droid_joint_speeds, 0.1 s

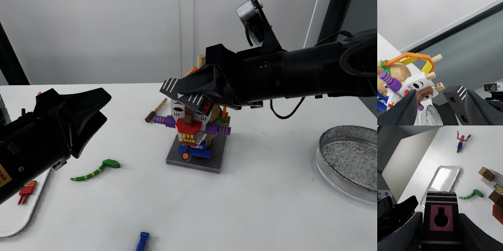R joints 17 87 -58 83 49 -51, 326 -29 263, 32 86 -38, 46 -50 -74, 32. L joints -25 70 -18 13 -50 -72, 296 110 252, 81 -58 1, -27 -36 89, 48. Camera -2 -21 470, 76 1 -65, 0 -100 -1

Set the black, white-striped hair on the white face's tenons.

[-0.09, 0.12, -0.34, -0.17, 0.08, -0.49, 1.00, 0.19, 0.29, -0.15, 0.53, -0.09, 0.35, 0.52]
